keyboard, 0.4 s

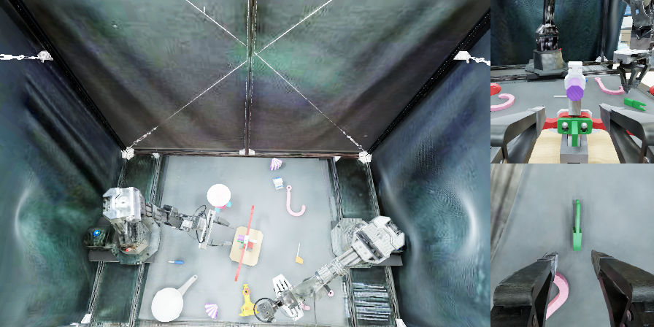R 165 1186 2, -7 100 -4, -46 0 89, 33. L -39 1104 221, 97 3 -23, -23 -1 -97, 54. Camera 1240, 1 90 44, 100 -1 0

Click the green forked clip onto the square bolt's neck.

R> f15 w2 x1 L> r1
